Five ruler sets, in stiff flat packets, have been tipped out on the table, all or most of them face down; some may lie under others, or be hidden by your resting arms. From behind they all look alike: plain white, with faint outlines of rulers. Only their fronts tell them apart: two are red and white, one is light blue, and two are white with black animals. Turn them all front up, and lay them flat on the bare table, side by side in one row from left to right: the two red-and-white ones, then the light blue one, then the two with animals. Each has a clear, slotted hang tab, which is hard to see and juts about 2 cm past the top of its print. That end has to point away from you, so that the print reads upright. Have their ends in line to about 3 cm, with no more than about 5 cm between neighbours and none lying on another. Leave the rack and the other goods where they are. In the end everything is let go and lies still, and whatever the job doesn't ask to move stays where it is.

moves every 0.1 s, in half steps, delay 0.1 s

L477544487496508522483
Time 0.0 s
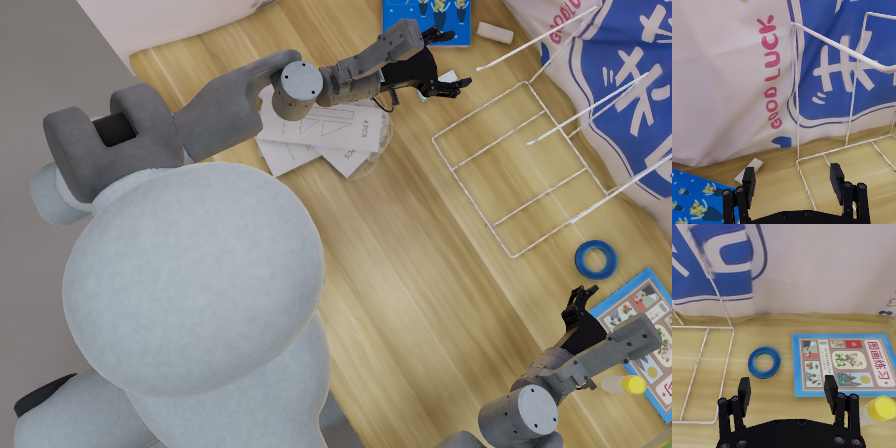C580 R602759265566556550559501420071e503752183 L551761359591530529530501405068e417751314

L455588474489516546483
L445600471487518554489
L446596470490518553500
L458588473492516545500
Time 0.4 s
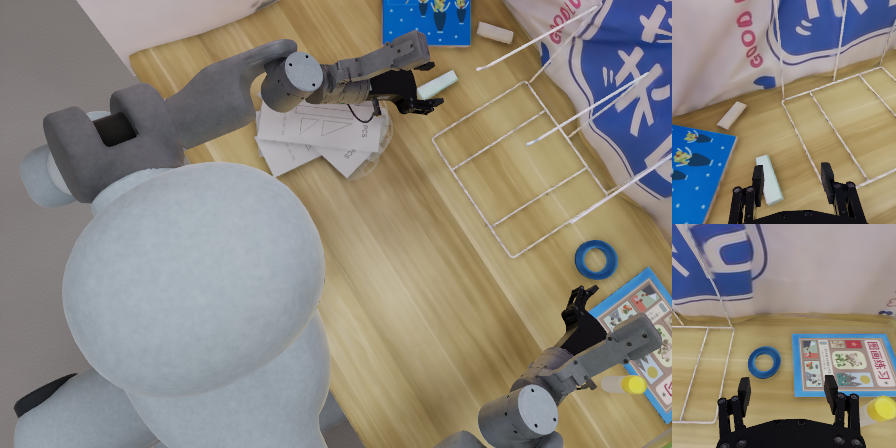C580 R602759265566556550559501420071e503752183 L541780354578561516519501402054e415749320

L467586477493514539500
L483578485494510526500
L495570493497506516500
L499542497498502508500
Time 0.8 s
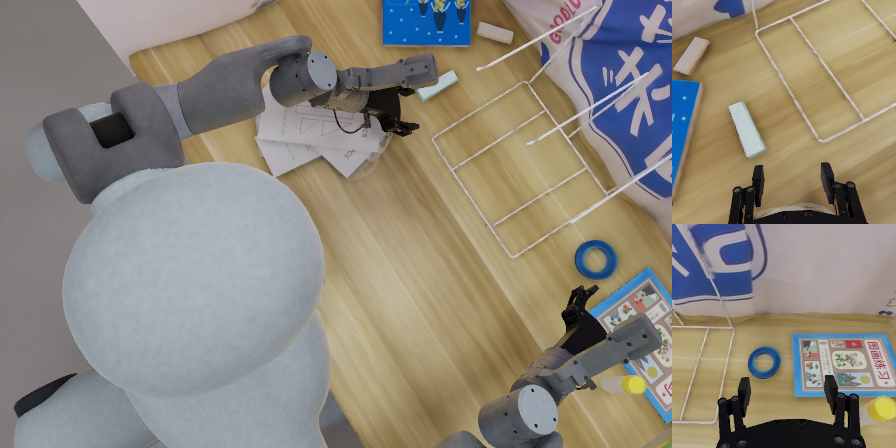C580 R602759265566556550559501420071e503752183 L537796350565576508512500401054e417748327

L501512498
hold
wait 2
L501506498
L498512499
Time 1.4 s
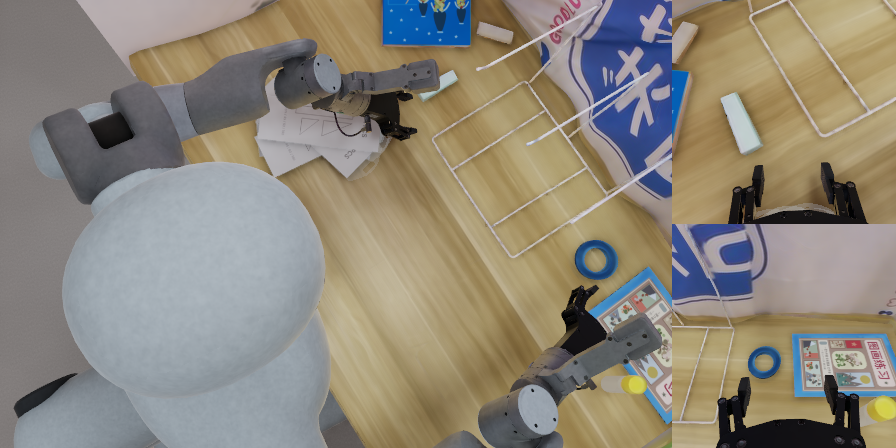C580 R602759265566556550559501420071e503752183 L537798350564576507511500401054e418748327

L496512500
L496514498
L496516498
L496516498
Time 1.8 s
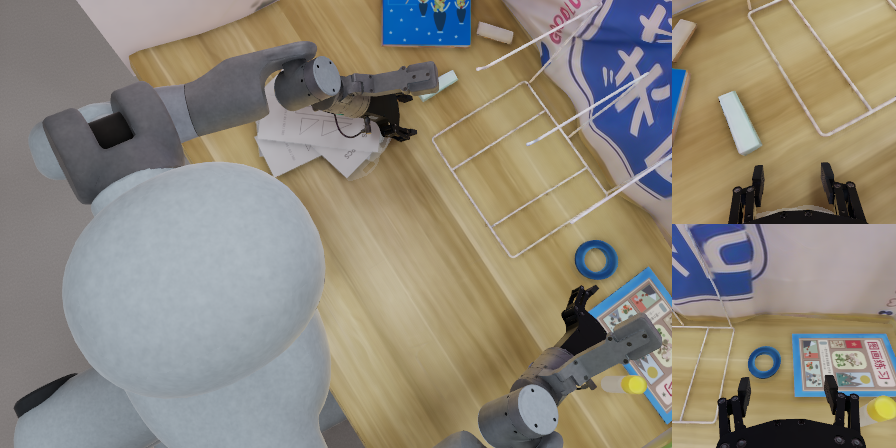C580 R602759265566556550559501420071e503752183 L537800350564576507511500401054e418748327

L496516500
L496516500
L496514498
L496514498
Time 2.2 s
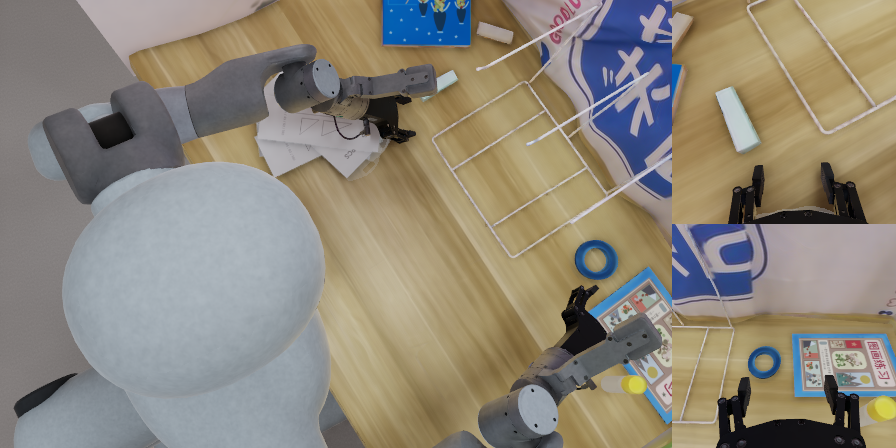C580 R602759265566556550559501420071e503752183 L536803350564576507511500401054e418748327

L498516499
L498514499
L498512499
L499514502e498496508
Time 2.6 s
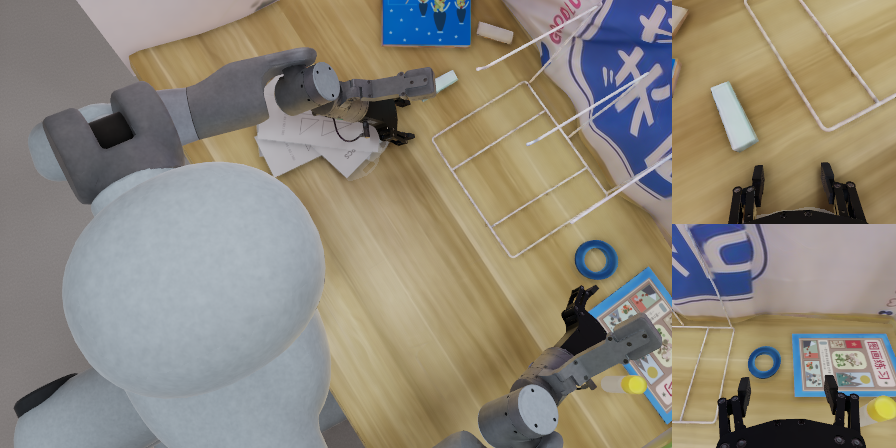C580 R602759265566556550559501420071e503752183 L536805350564576507511500401054e418748327

L497512501e498496508
L500500500500500500500
hold
hold
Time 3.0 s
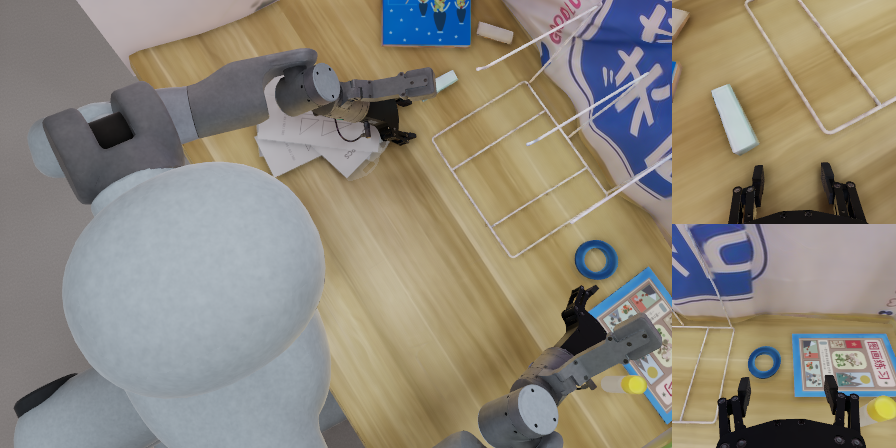C580 R602759265566556550559501420071e503752183 L537805350565576508511500401054e417748327

hold
L488502501
L479504503499500502500
L470506503
L465508499
L464508496
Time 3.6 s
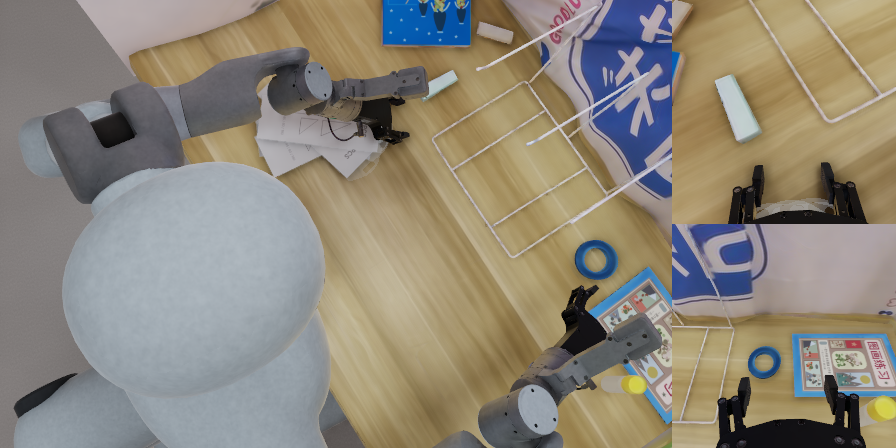C580 R602759265566556550559501420071e503752183 L533805351565576508511500401054e413746327

L462508495
L458506495
L454506494
L446506492
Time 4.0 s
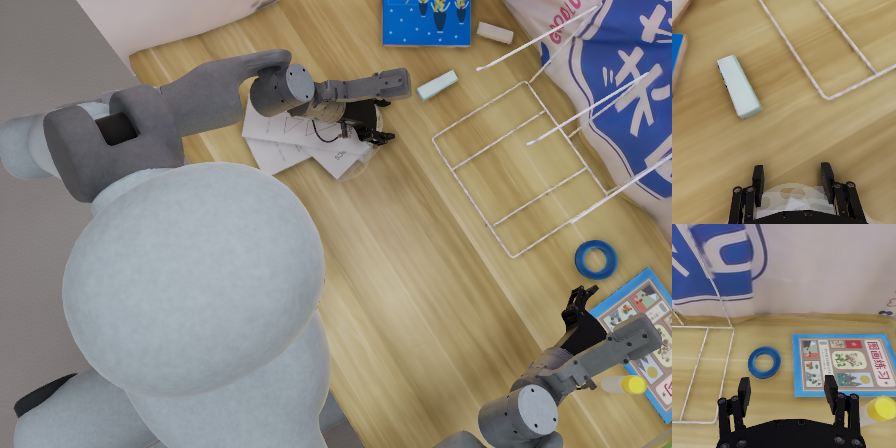C580 R602759265566556550559501420071e503752183 L526805350565576508511500401054e407743325

L440508491
L433512492
L427516491
L422518491
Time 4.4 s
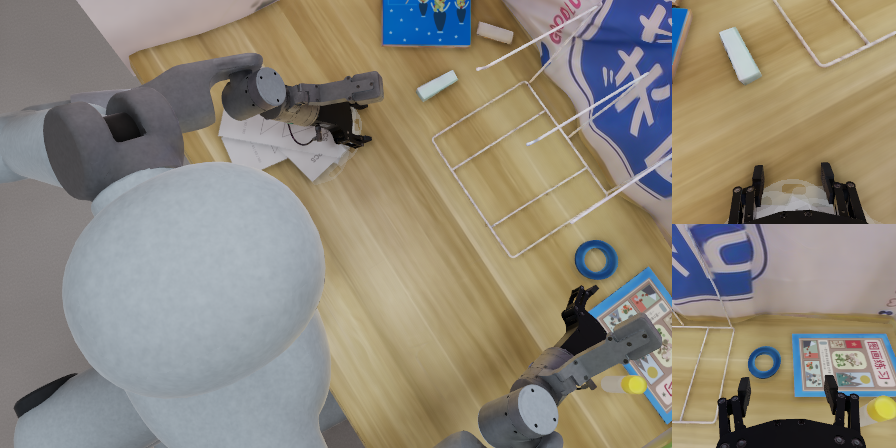C580 R602759265566556550559501420071e503752183 L514805349566575508511500401054e398736322

L419518488499500506500
L444514491498500508500
L449510491497500507500
L444508491
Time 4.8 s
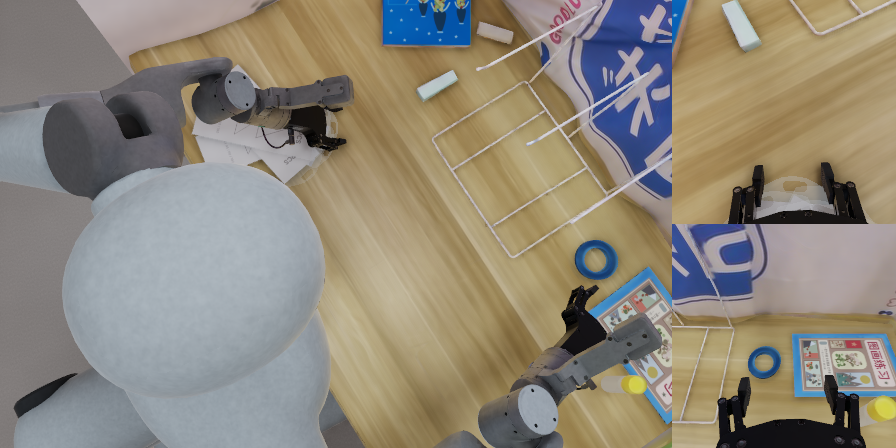C580 R602759265566556550559501420071e503752183 L504805348565575508511500401054e390729320

L446510492
L465510494
L469512494
L469512494
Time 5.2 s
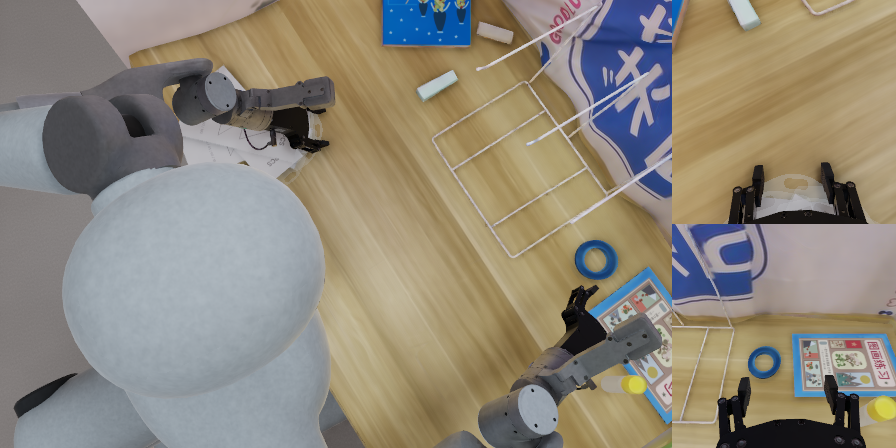C580 R602759265566556550559501420071e503752183 L498805347565575508511500401054e386724318

L467510495
L469508496
L473506496
L476504495
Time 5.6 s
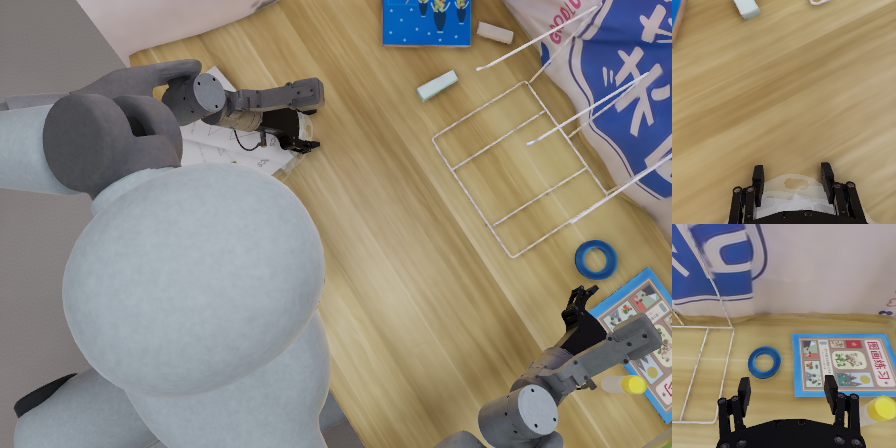C580 R602759265566556550559501420071e503752183 L493805346565576507511500401054e384721316

L478504496
L480504495
L487504496
L492504498
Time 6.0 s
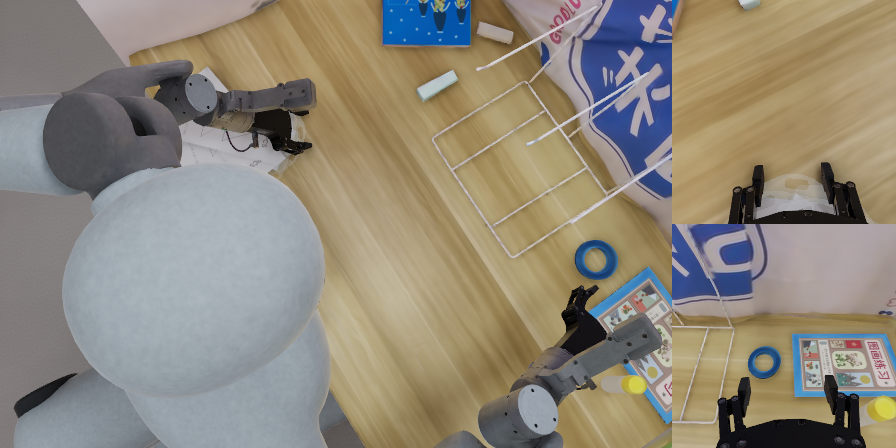C580 R602759265566556550559501420071e503752183 L491805346564576507511500401054e383719316

L495504497
L496504498
L500500500
hold
hold
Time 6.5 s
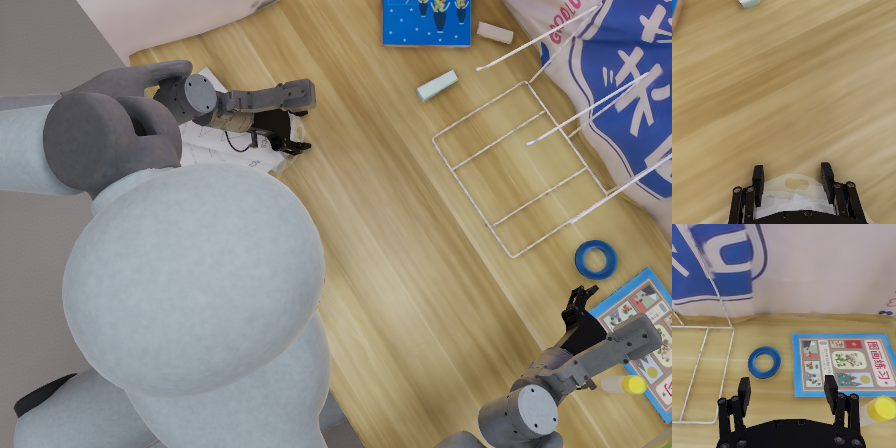C580 R602759265566556550559501420071e503752183 L491805346564577507511500401054e383719316

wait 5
L496500500
L489500499501498498500
L489496499
L488492501500496500500
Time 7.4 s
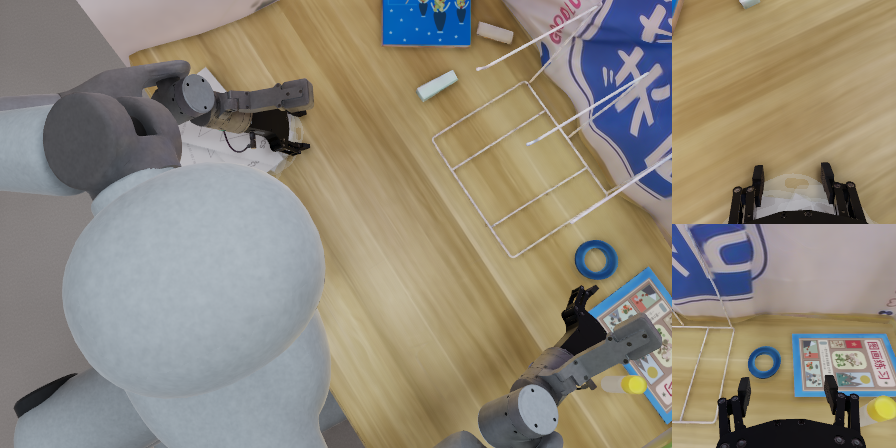C580 R602759265566556550559501420071e503752183 L490805346564576507512499401054e382718315

L484492501502496501500
L479496499502494501500
L479500499
L482500500500496500500
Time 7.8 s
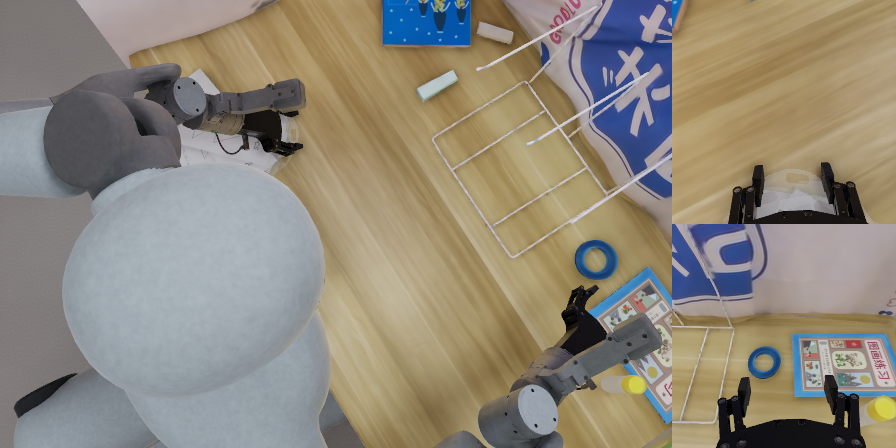C580 R602759265566556550559501420071e503752183 L486804345564577509515500401054e381715312

L484500501
L485500499501496498500
L485498499
L484500501500496500500
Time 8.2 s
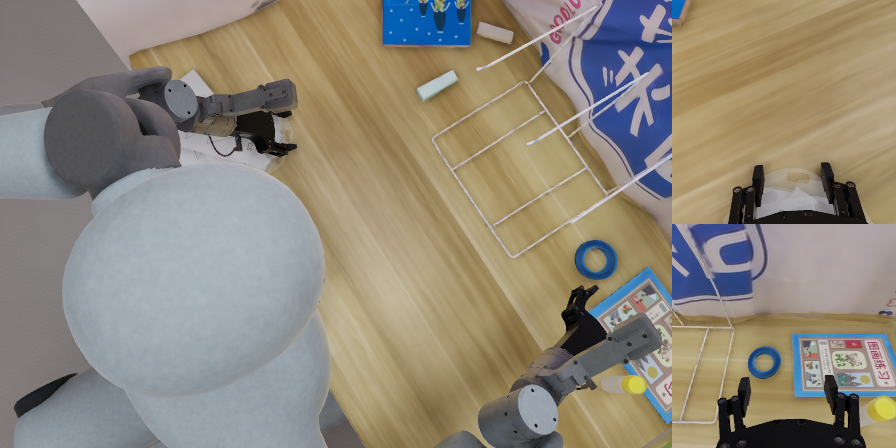C580 R602759265566556550559501420071e503752183 L483804345564576511517500402054e379713310

L491500500
hold
hold
hold
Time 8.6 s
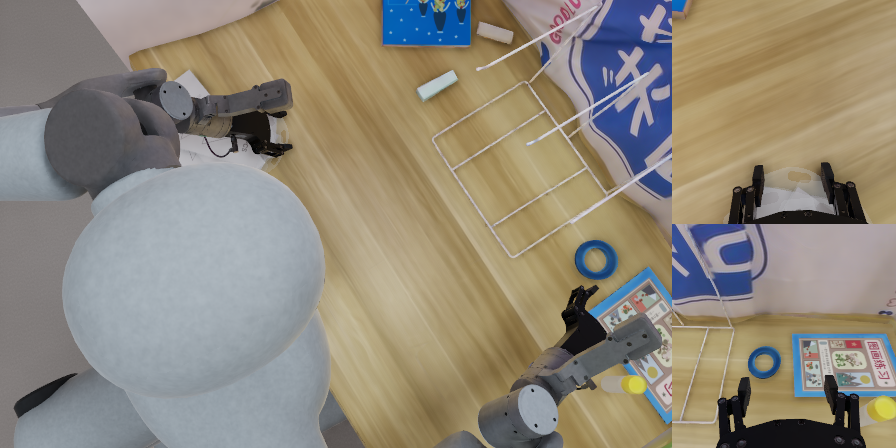C580 R602759265566556550559501420071e503752183 L482804345564576511518499402054e379712309

L497492501502500501500
L496488500
L485492499502498501500
L474496499502496501500
L470498499502494501500
